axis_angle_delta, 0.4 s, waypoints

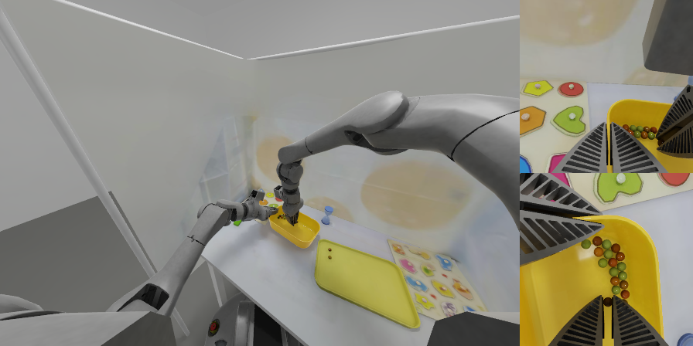R 422 -147 21, 15 -18 -97, 62 -74 24, 11. L 479 -62 53, 57 -66 -49, -68 -71 17, 4. Base. Camera -126 24 592, 89 0 -46, 0 -100 0

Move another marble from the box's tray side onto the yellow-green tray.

right position: -0.2 0.0 0.4; rotation: -0.42 0.35 0.84 0.5; gripper: 0.5
left rotation: -0.12 0.71 0.70 0.6; gripper: 0.0
base: 0.0 0.0 0.0
